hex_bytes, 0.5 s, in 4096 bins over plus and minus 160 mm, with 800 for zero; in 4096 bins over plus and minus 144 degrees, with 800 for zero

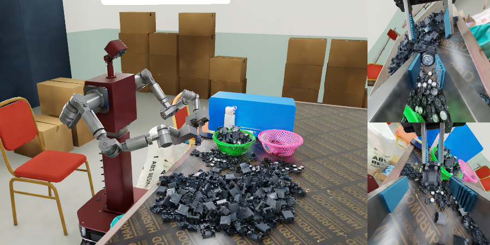R 52 705 1657, 52 49 70, 83 -50 -26, 66. L 82 704 1718, 2 48 -87, -75 58 31, 23. Camera 863, 0 34 94, 100 0 0

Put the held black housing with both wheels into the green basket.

7F47FC8587FC7F682387866759C4FB81E7BA7A3FFF
